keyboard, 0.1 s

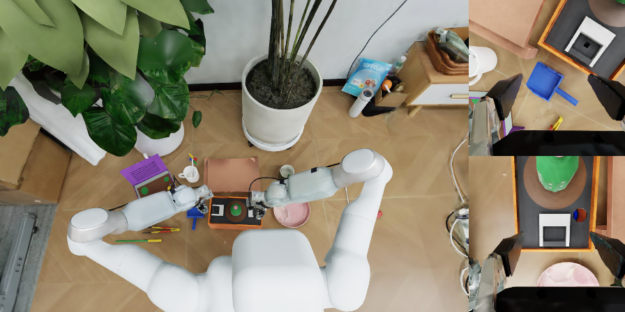R 76 1283 294, -28 96 1, 5 0 100, 80. L -177 1283 330, 15 97 19, 47 10 -88, 79. Camera 1506, -2 91 41, 100 2 0

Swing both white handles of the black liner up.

R> x1 L> d9 s4 k1 e4
